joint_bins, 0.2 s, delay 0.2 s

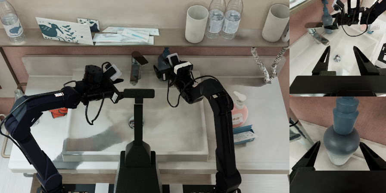R joints 26 112 -61 -48 -5 -6, 510 -115 161, 89 36 -29, 38 -93 0, 100. L joints -50 79 -63 2 1 13, 295 54 288, 51 -71 -47, -81 -58 0, 59. Camera -498 -22 1404, 56 0 -83, 0 -100 0

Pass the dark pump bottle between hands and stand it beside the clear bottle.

129 127 129 127 127 127 114 128 128 128 128 128 128 148
